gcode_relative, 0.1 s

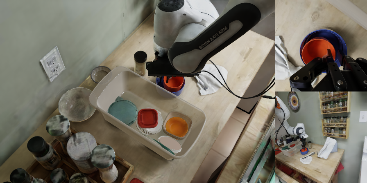R 482 76 54, -3 1 -100, 84 55 -2, 20. Camera 233 581 869, 31 -42 -85, -80 -59 0

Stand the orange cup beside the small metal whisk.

G91 G1 X-0.1 Y-0.1 Z-1.1 A0.2 B-0.2 C0.1 S20.2
